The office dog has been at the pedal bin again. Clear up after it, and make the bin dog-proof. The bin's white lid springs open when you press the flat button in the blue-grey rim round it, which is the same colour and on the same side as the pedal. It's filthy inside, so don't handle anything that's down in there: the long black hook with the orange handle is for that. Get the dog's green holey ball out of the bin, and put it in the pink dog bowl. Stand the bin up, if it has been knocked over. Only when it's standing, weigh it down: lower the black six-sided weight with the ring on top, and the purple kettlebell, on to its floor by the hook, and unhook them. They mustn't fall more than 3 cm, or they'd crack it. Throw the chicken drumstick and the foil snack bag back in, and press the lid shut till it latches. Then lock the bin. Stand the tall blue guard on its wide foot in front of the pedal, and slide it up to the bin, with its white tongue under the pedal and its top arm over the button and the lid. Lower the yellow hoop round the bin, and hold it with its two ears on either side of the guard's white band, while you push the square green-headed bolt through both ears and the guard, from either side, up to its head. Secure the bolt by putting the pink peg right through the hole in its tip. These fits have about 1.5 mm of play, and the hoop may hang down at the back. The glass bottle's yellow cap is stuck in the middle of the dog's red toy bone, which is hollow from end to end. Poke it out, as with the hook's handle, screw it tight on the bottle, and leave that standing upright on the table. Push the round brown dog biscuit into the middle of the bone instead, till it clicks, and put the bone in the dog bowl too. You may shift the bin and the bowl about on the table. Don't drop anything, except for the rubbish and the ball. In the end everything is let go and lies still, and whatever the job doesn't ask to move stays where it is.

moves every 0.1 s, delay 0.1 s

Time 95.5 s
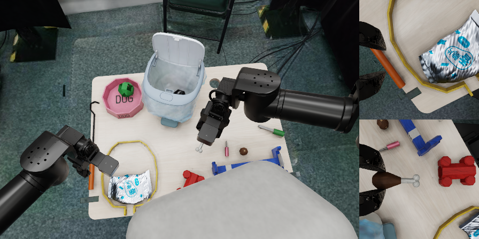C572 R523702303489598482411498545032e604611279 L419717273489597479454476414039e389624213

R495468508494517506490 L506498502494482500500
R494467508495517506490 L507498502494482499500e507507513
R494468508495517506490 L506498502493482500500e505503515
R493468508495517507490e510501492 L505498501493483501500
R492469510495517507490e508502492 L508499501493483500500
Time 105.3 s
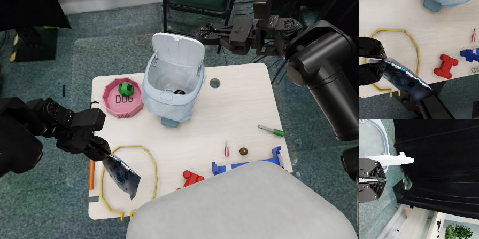C572 R509642366413534536538500592000e605627268 L445677279539589478491480402005e381599220

L509468524514510494496
L511467524515510496496
L512466525516510498496
L513467525517509500496
L515469524517508503496
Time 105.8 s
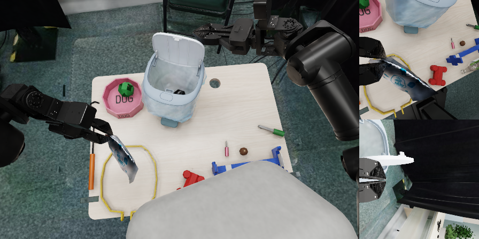C572 R509642366413534536538500592000e605627268 L449661291543590494473507404005e380596219

L516469522517508505496e503507509
L517469521518507505496e504509511
L518471521517507505496
L518472521517507506496
L520471521517507505496
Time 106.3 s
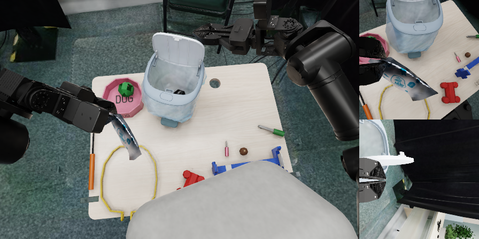C572 R509642366413534536538500592000e605627268 L455646303533593517459531414005e381598224

L520472520517507505496
L520473521517507506496
L521474520516507506496
L522475520516507505496
L523476520516507505496
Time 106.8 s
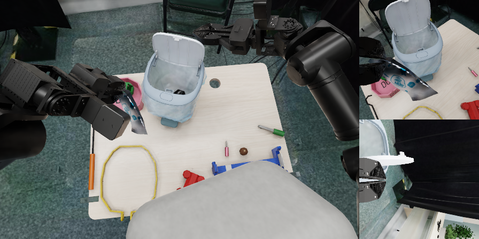C572 R509642366413534536538500592000e605627268 L463633315525587542446548431005e385601233

L524477520517507506496
L526478520517507506496
L527480519516507506496
L528483519516507506496
L529486519516507506496
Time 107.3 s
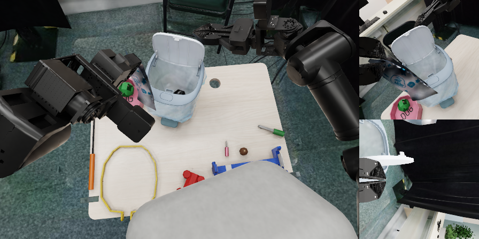C572 R509642366413534536538500592000e605627268 L474621327521574564433559455005e391604244

L532491517515507506496
L533494516515507506496
L533503512516508506496
L531511508516507506496e515521507
L529524500514507506496e513527500
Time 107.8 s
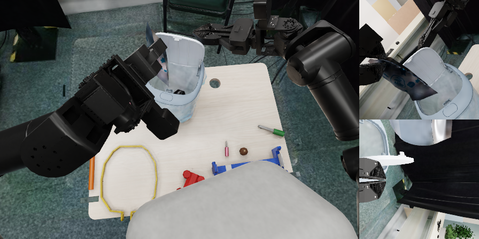C572 R509642366413534536538500592000e605627268 L486616336522556580423560479005e397607252

L529531496514507506496
L521539495510505505496
L515544495505504503496
L508532497502502502496
L503531497
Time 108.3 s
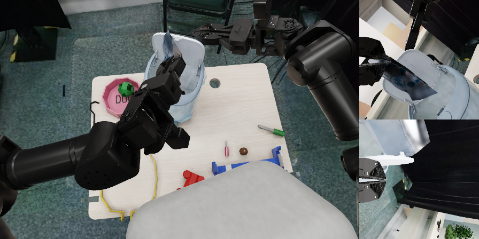C572 R509642366413534536538500592000e605627268 L498630337525538589416554500005e402619249

L502533498
L501528498
L501528498
L502530499
L501528497e504515490
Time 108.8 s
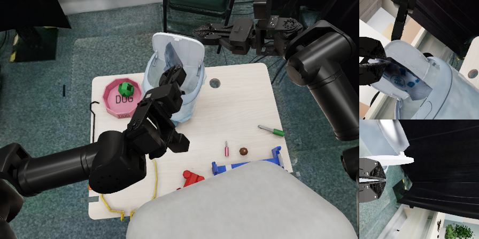C572 R509642366413534536538500592000e605627268 L498643337525537589415553501005e403624246

L501512498498500500536e502509494
L501499500500500499536
L501499500500500499530
L501501499500500499513
hold
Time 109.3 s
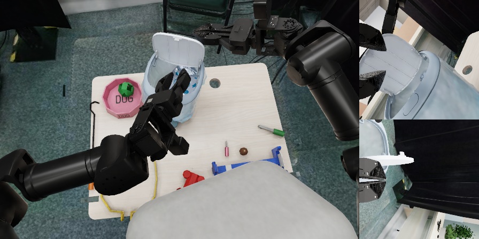C572 R509642366413534536538500592000e605627268 L498648336525539589415553501037e403627244

hold
hold
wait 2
L498487493
L496473487
L495464484
